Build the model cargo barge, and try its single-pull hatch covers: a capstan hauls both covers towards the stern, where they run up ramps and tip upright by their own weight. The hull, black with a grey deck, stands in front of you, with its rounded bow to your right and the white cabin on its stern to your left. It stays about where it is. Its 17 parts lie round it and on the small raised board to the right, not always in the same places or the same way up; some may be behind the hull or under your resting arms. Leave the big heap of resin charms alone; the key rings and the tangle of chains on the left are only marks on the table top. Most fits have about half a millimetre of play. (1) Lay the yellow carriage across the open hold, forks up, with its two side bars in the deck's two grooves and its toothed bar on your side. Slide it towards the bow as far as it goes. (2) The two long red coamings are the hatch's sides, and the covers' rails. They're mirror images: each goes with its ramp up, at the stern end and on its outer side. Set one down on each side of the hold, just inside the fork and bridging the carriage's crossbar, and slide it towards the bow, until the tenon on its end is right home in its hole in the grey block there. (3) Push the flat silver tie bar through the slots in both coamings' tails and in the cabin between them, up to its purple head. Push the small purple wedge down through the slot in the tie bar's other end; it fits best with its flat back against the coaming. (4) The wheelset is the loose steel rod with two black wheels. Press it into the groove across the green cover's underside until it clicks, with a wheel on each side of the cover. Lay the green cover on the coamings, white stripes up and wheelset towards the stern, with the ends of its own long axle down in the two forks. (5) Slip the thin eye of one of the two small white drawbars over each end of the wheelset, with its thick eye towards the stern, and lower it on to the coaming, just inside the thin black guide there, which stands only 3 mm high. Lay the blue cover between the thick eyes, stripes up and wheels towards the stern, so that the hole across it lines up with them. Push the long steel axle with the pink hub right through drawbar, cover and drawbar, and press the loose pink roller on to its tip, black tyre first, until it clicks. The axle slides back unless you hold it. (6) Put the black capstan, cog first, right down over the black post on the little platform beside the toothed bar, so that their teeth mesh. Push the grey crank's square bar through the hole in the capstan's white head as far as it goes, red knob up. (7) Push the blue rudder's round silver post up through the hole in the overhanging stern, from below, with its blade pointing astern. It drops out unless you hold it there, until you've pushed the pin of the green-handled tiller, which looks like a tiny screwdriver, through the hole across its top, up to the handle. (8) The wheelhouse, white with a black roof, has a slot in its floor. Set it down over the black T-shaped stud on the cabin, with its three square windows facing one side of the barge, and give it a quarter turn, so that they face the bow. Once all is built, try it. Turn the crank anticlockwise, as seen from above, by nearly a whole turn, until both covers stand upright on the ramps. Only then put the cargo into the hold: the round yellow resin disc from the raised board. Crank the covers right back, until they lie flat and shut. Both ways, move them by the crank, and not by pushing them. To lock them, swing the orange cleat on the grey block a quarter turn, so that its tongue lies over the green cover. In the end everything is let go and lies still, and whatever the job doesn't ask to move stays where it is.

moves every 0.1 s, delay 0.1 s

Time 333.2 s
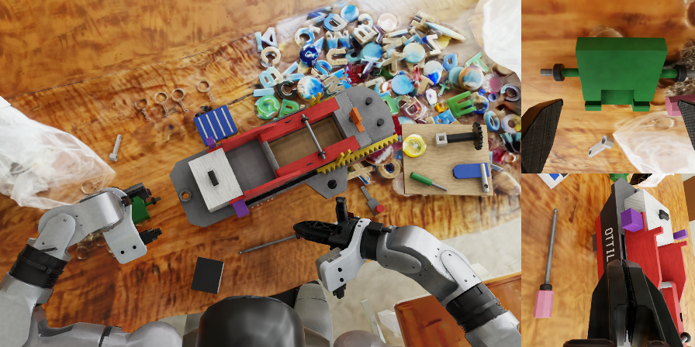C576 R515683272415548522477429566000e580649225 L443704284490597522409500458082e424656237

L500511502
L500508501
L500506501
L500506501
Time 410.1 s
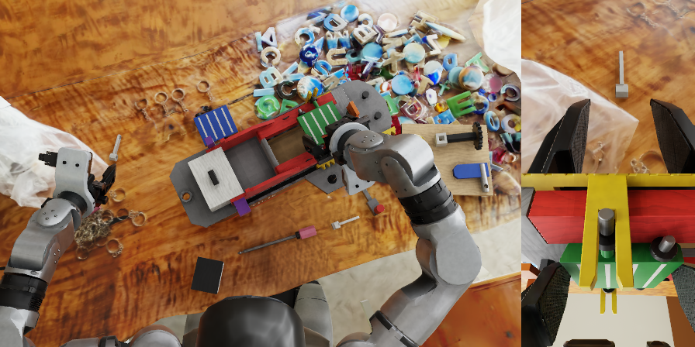C576 R530689316476584549411500455068e564651259 L432700303514567573598502481042e423654227

hold
L502500501
L502500501
L502500501
L502499501
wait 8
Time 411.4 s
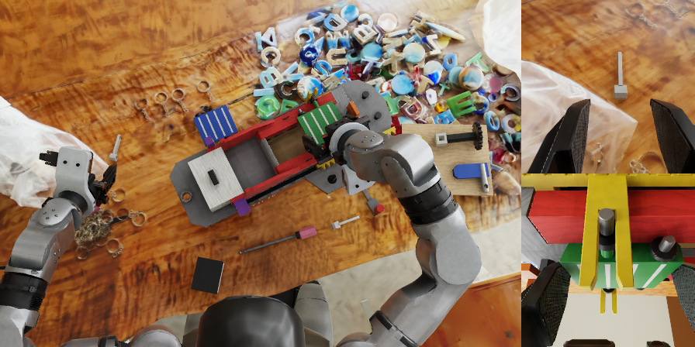C576 R530689316476584549411500455068e564651259 L433700304514567573598501480042e423654228

hold
L500502501
L501505502
L501510505
L502513507
L500510505
L499508505
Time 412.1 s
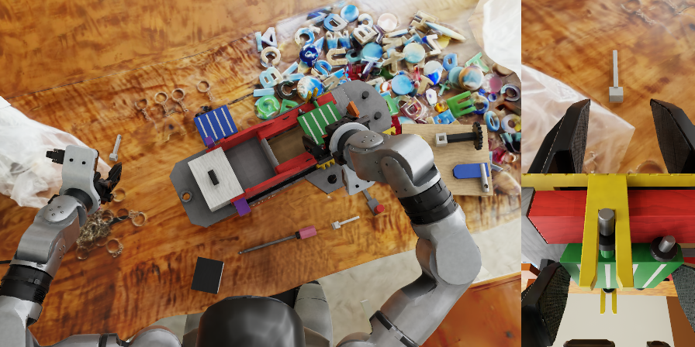C576 R530689316476584549411500455068e564651259 L434704305515567573598501479042e423654231

L499508505
L499509505
L498507503
L498506503
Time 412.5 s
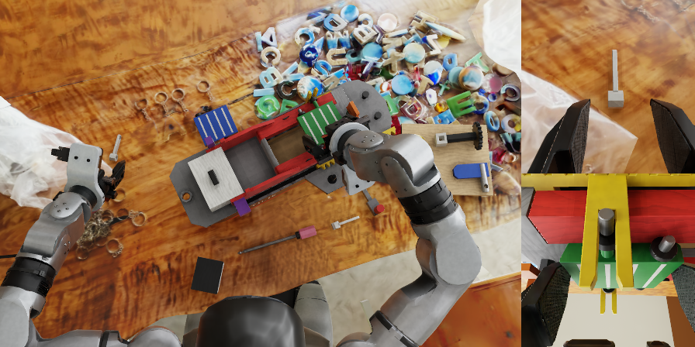C576 R530689316476584549411500455068e564651259 L434706307515567573598501479042e423655233

L499506503
L499506503
L499505502
L498504502
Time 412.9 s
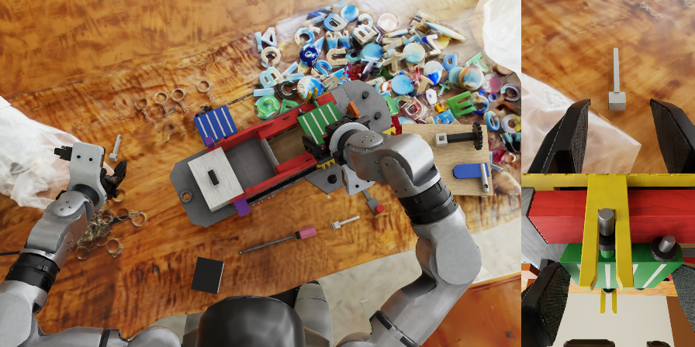C576 R530689316476584549411500455068e564651259 L435708308515567573598500479042e423655235

L498503502
L498502501
hold
hold
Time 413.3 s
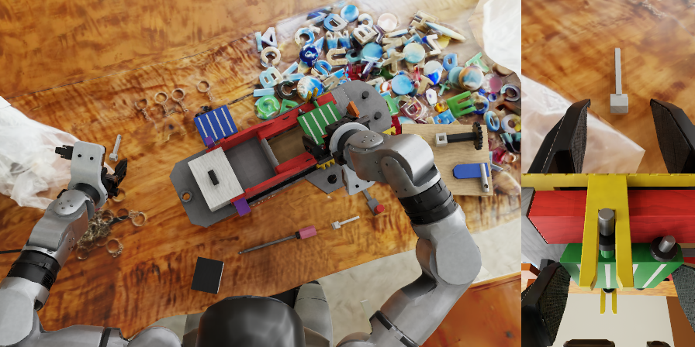C576 R530689316476584549411500455068e564651259 L435709308515566573598501479042e423655236

hold
L499501499500500500460
L499500500500500500460
L499500500500500500473
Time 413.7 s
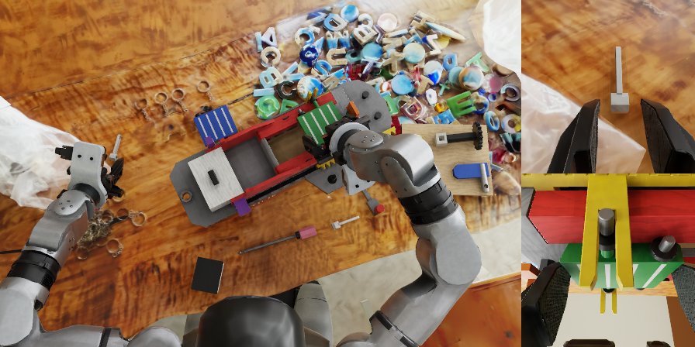C576 R530689316476584549411500455068e564651259 L434709308515566573598501479012e423656236

L499500500500499500490
L500500500500500500490
L501500499500500500490
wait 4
R500500500501500500514
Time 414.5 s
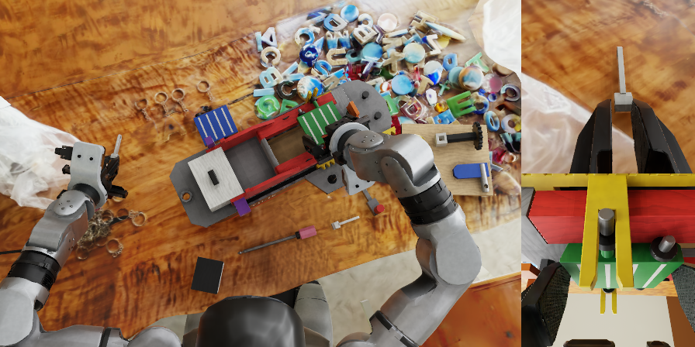C576 R530689316476584549411500455068e564651259 L434709308515566573598500480012e423656236

R500501500501500500506
hold
hold
hold
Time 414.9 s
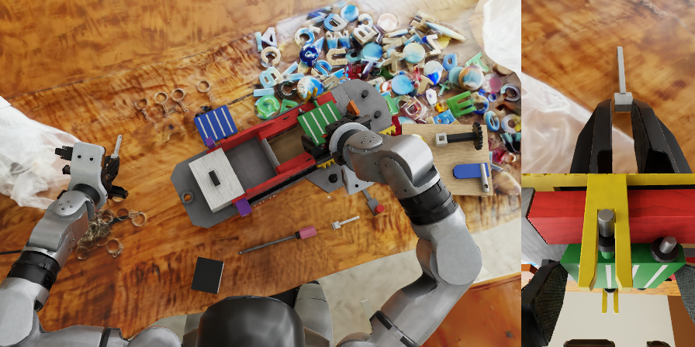C576 R530689316477583550410501456073e564651259 L434709308515566573598500480012e423655235

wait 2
R500498498
R500497498
R501493496
R501488494499499501500
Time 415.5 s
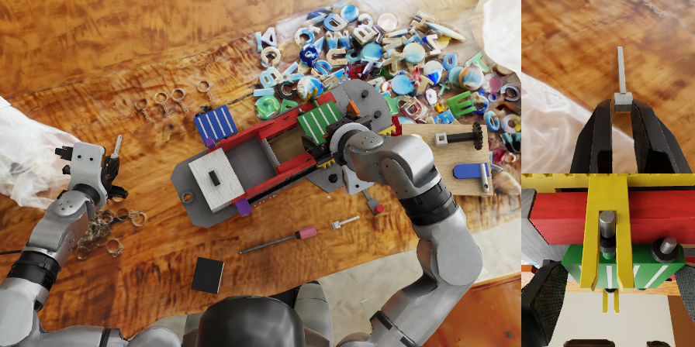C576 R530689316477584550410501456073e565651259 L434709308515566573598500480012e423655235

R501483493
R501481493
R500481493
R499483493
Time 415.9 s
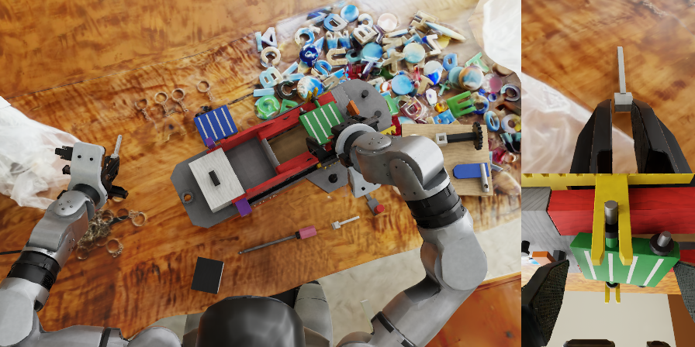C576 R532684314476584550410500456074e565649258 L434709308515566573598500480012e423655235

R499485494
R497489496
R496492497e498492498
R495494498e498493498
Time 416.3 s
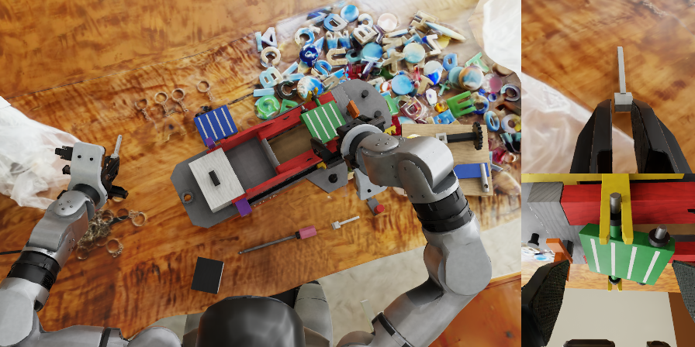C576 R534682313478584550410502457074e565647257 L434709308515566573598500480012e423655235

R494496498
R489498498499497502500
R489496498500497502500
R490495499500497502500
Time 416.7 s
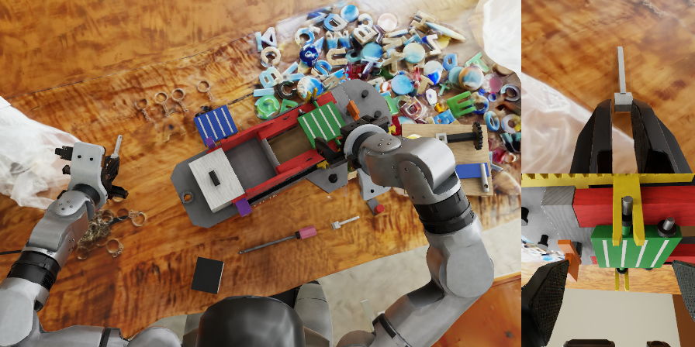C576 R535682313480584550409503458074e565646256 L434709308515566573598500480012e423655235

R490495498500497503500
R491495499500497503500
R491495499501497502500
R491495499501497502500
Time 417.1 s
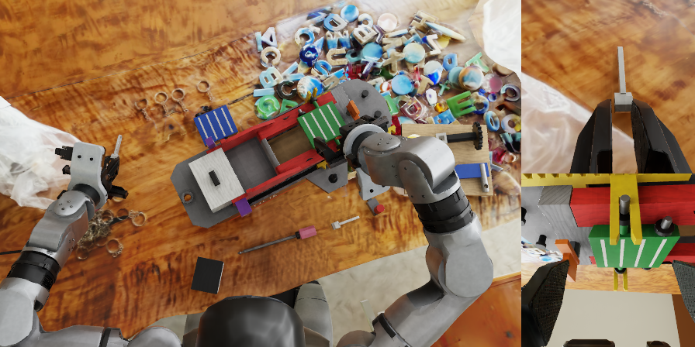C576 R535682313479585549409502458074e565646256 L434709308515566573598500480012e423655235

R490495498501497502500
R490495498501497502500
R491495499501497502500 L500496500
R490495499500497503500 L500492500
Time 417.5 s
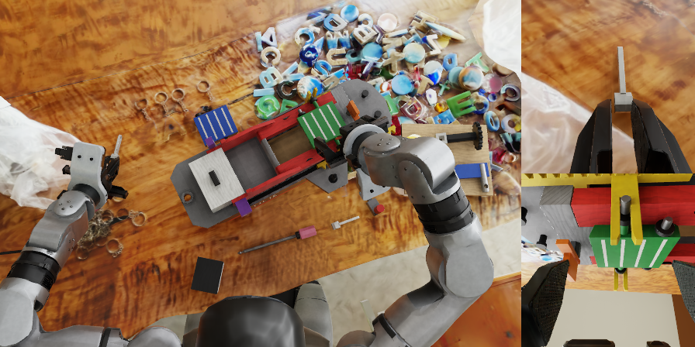C576 R535682313480585550409503458074e565646256 L434709308515566573598500480012e423655235

R490495499500497503500 L502482501500501500490
R490495499500497503500 L506474502500503500490
R491495498501497502500 L517466504499508502490
R491495499501497502500 L528463506498512503490
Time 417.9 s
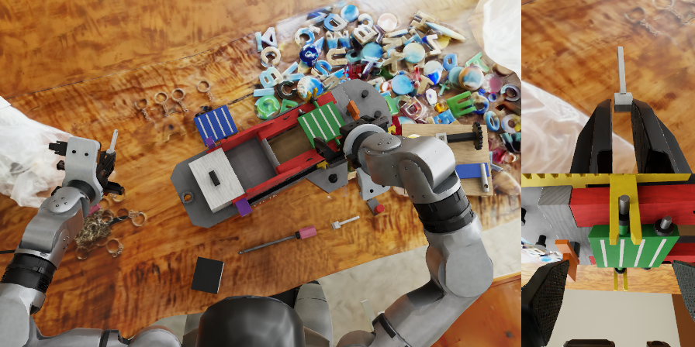C576 R535682313479585549409502458074e565646256 L436700309516566574597501478012e424654235

R490495498501497502500 L540462508497517505490
R490495499501497502500 L546462510496520506490
R490495499500497502500 L543469509496518506490
R490495499500497503500 L535475508497515505490
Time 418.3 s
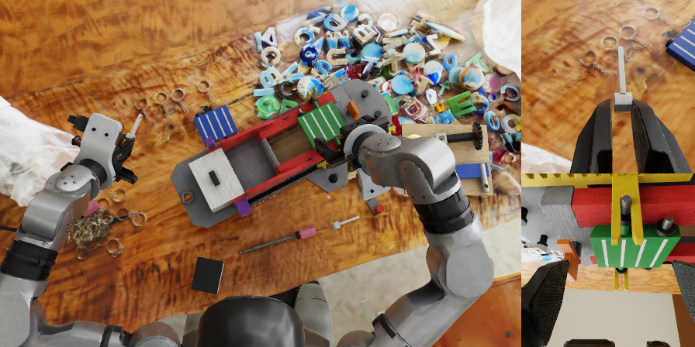C576 R535682313480585549409503458074e565646256 L451687313528569566589506456012e426651241

R490495499500497503500 L533479507497513504490
R490495498501497502500 L523485505499509503490e509498518
R491496498501497502500 L524486505499509502490e511499519
R491496499501497502500 L530482507499510502490
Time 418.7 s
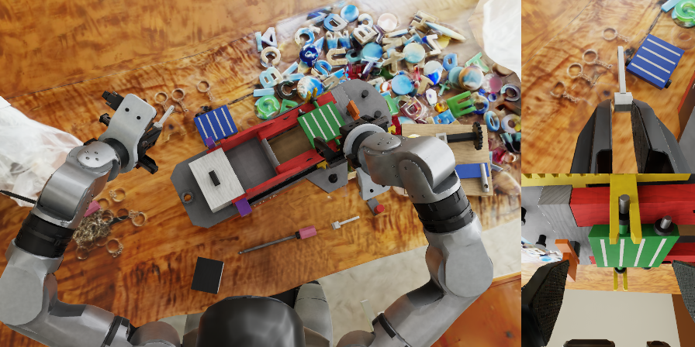C576 R535682313480585549409503458074e565646256 L461683314534573559582507444012e431648249

R490496499500497503500 L537478510499512503490
R490496499500497502500 L526484507499509502490
R490496499500497502500 L523488506499508501490
R491496498500497502500 L528489507498509501490
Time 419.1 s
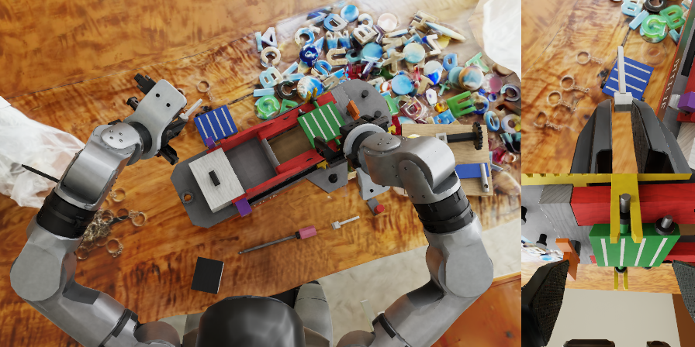C576 R535682313480585549409503458074e565646256 L472677317540575553574508433012e438646257

R491496498500497502500 L538489508497512502490
R491495498500497502500 L524491508498507502490
R491495499501497502500 L524492508499506501490
R491495499501497503500 L528493508498507500490
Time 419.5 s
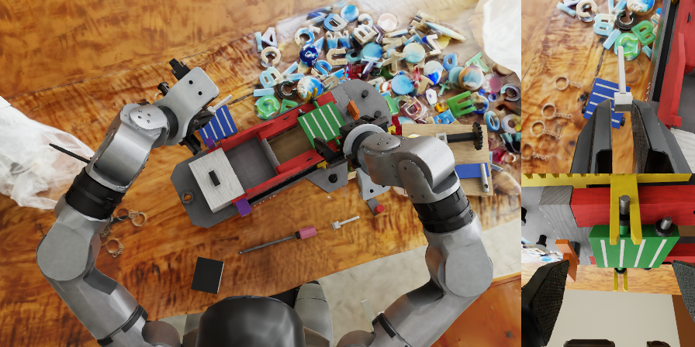C576 R535682313480585549409503458074e565646256 L483675319545578544565506424012e447643262

R490495499501497503500 L538493508498510501490
R490495499501497502500 L526493508499507501490
R490496499500497502500 L524496509500506501490
R490496499500497502500 L525499508499507500490e532505510
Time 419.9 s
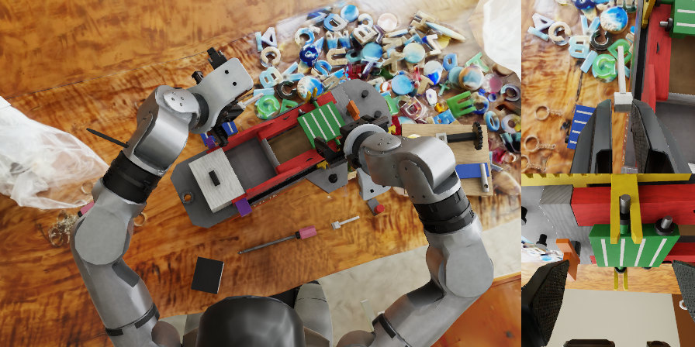C576 R535682313479585549409502458074e565646256 L496674321550579536555503417012e459643266

R490496499500497502500 L529500508499508501490
R491495498501497502500 L519498508500504500490
R491495498501497502500 L510501508501501500490
R491495498501497503500 L508505504500501501490
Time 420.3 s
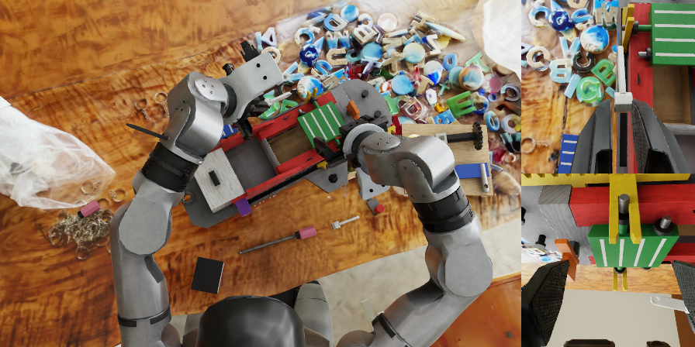C576 R535682313480585549409502458074e565646256 L507675322553579529547501412012e468645269

R490496499501497503500 L508508502500502501490
R490496499500497503500 L506506502
R490496499500497502500 L503505503501501501490
R491496499500497502500 L504502502
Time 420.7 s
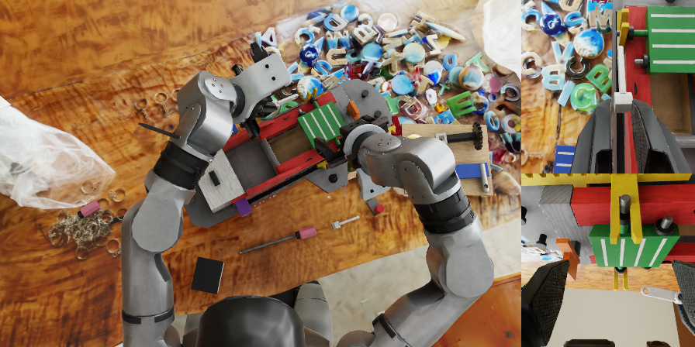C576 R535682313479585549409502458074e565646256 L510678322554580526545499410012e471646269

R491496498500497502500 L501503501
R490495499501497502500 L498504501
R491495499501497502500 L500506499
R490495499501497502500 L501506498
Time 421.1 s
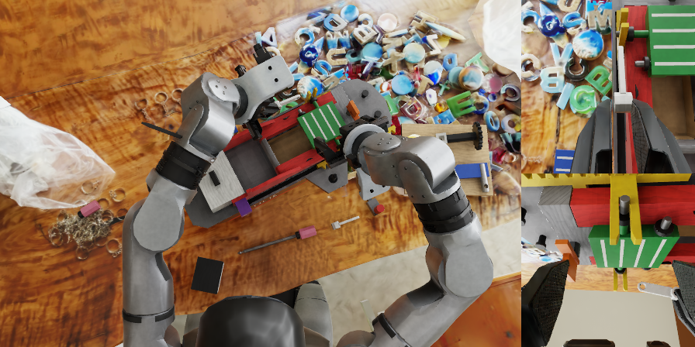C576 R535682313479585549409502458074e565646256 L511679322554580526544500410012e471647270

R490495499501497503500 L500504499
R490495499501497503500
R490495499501497502500 L500501500
R491496498500497502500
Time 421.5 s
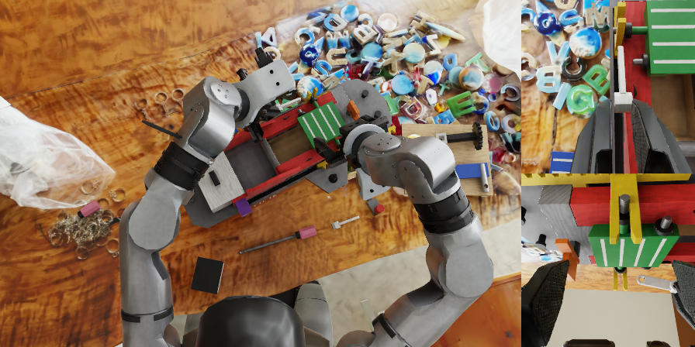C576 R535682313479584549409502458074e565646256 L511681322554580527544500410012e470647270

R490496498500497502500
R490496498500497502500 L498499501
R491496499500497502500 L498499501
R490495498500497503500
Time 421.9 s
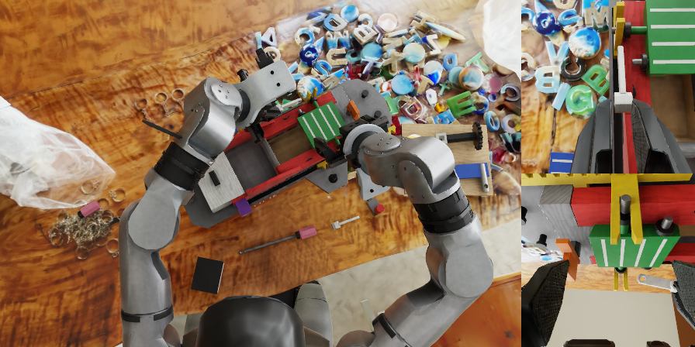C576 R535682313480585549409503458074e565646256 L511681322554580526544500410012e470647270

R491495499501497503500
R490495499501497502500
R490495499501497502500
R490496499500497502500
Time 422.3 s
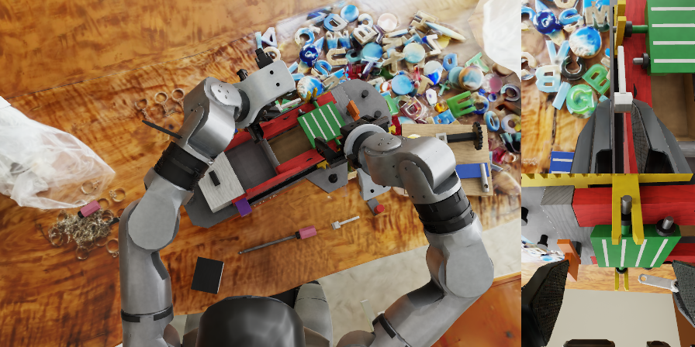C576 R535682313480585549409503458074e565646256 L511681322554580527544500410012e469647270

R490495498500497503500
R490495499500497502500
R491495498501497502500
R491495499501497502500
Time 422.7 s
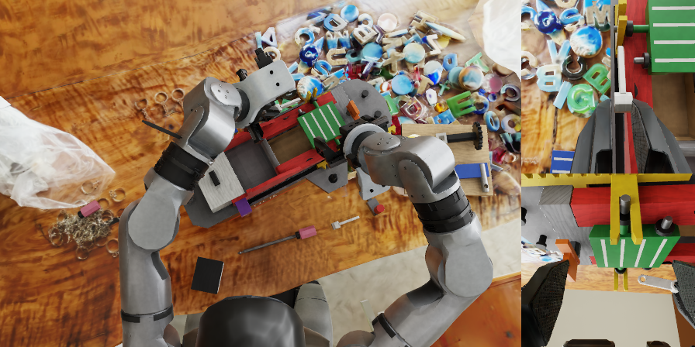C576 R535682313480585549409502458074e565646256 L511681322553580527544501410012e469647270

R490495498501497503500
R490496499500497503500
R490496499500497503500
R490496499500497502500
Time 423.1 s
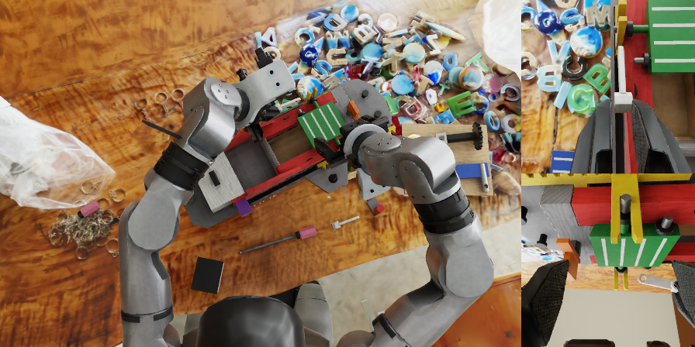C576 R535681313480584549409502458074e565646256 L511681322553580527544501410012e469647270

R490496498500497502500
R490496498500497502500
R491496498501497502500
R491496498501497502500
R490496498501497503500
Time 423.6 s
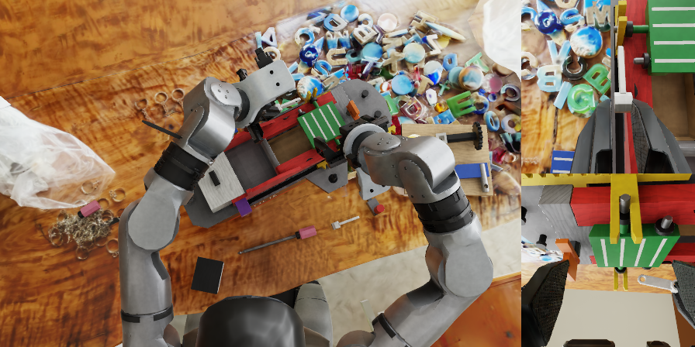C576 R535681313480584550409503458074e565646256 L511681322553580527544501410012e469647270

R490496499500497503500
R490496499500497503500
R491496499500497502500
R491496498500497502500
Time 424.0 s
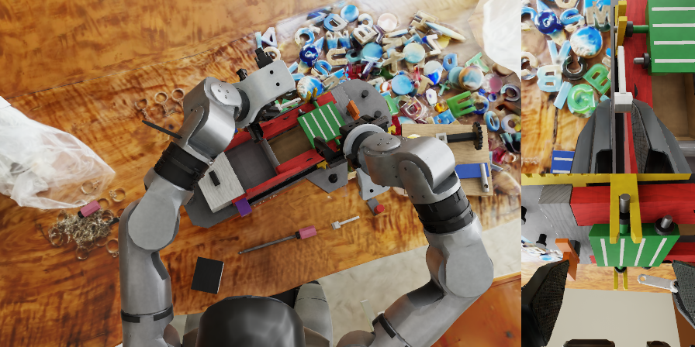C576 R535682313479584550409502458074e565646256 L511681322553580527544501410012e469647270

R491496498500497502500
R490496499500497502500
R490495499500497502500
R491495499501497502500
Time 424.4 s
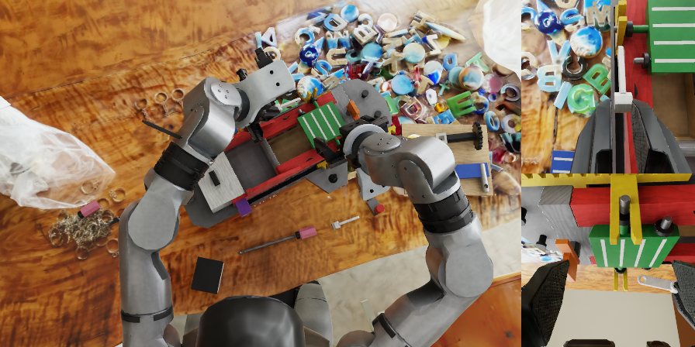C576 R535682313480585549409502458074e565646256 L511681322553580527544501410012e469647270

R491495498501497502500
R491495498501497502500
R490495499501497503500
R490495499501497503500
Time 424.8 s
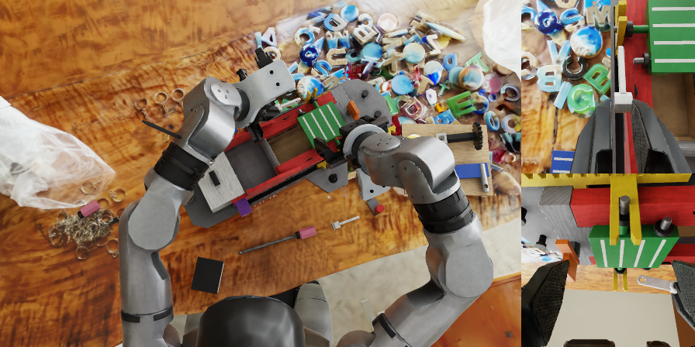C576 R535682313480585549409503458074e565646256 L511681322553580527544501410012e469647270

R490495499501497503500
R490496499500497502500
R491496499500497502500
R491496499500497502500 L500502499
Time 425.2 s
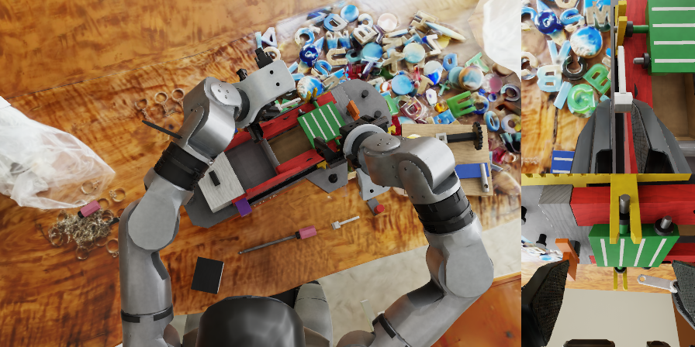C576 R535682313480585549409503458074e565646256 L511681322553580527544501410012e469647270

R491495499501497502500 L501504497
R491495499501497502500 L502505496499500501490
R491495499501497503500 L503507495
R491495499501497503500 L502509495
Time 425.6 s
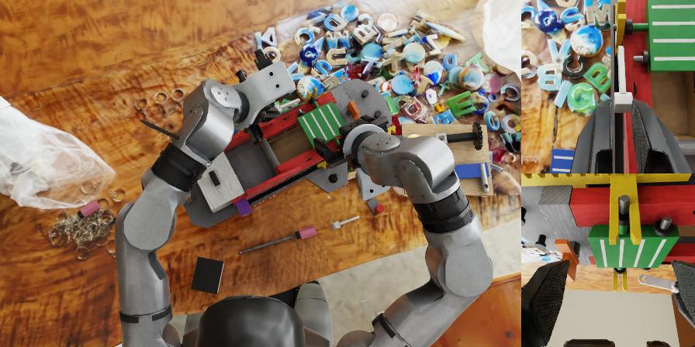C576 R535682313480585549409503458074e565646256 L510681321552581528545502411012e468647270

R490495499501497503500 L503508495
R490496499500497502500 L503506496
R490496498500497502500 L503503497
R491496499500497502500 L502502498
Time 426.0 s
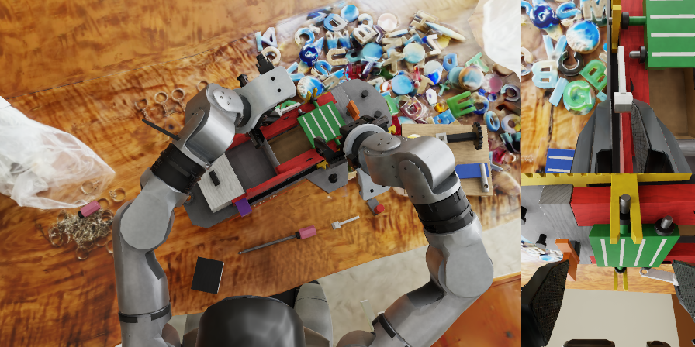C576 R535682313479585549409502458074e565646256 L511683320552581527545502411012e467647270

R491495498501497503500 L501502499
R491495498501497502500 L501502499
R490495498501497503500 L501502499
R490496499500497503500 L501502499
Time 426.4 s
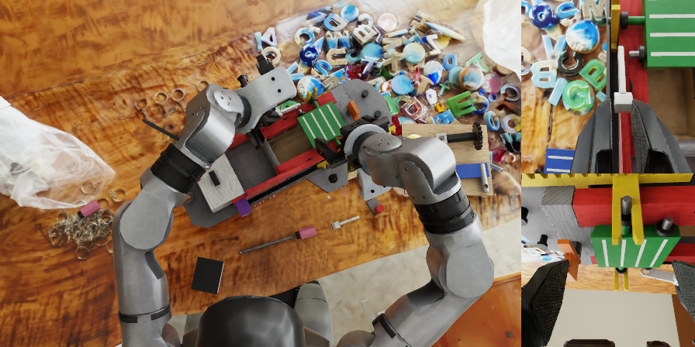C576 R535682313480585549409503458074e565646256 L511683320552581527545501411012e467647270

R489496499500497503500 L501502499
R490496499500497502500 L501502499
R490496499500497502500 L502502499
R490496498500497502500 L502502499
